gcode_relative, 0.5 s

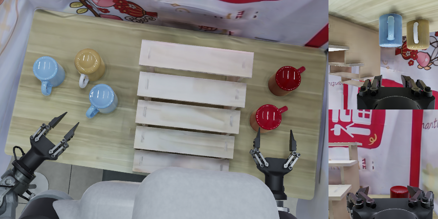R 258 -290 176, 100 0 -8, 0 -100 0, 89. L 238 286 183, 81 -57 -13, 58 82 0, 46. Camera 108 10 1320, 16 1 -99, 8 -100 0

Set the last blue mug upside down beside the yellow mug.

M2
